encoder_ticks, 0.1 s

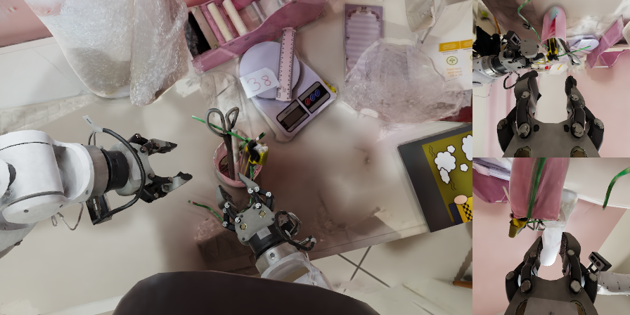R joints -102 -72 55 -119 79 0 -18, 351 24 139, 78 57 -27, -62 75 -22, 35. L joints 70 -39 -72 -130 -155 18 65, 352 116 235, 30 -62 -72, 89 45 -1, 49. Camera 188 -3 1013, 23 3 -97, 12 -99 0
891,1234,2673,694,2947,2053,1844,35,2844,1604,1233,571,286,2257,2792,49

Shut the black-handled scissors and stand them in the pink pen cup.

811,1296,2694,586,2950,2043,1829,37,2844,1604,1233,571,286,2257,2792,50
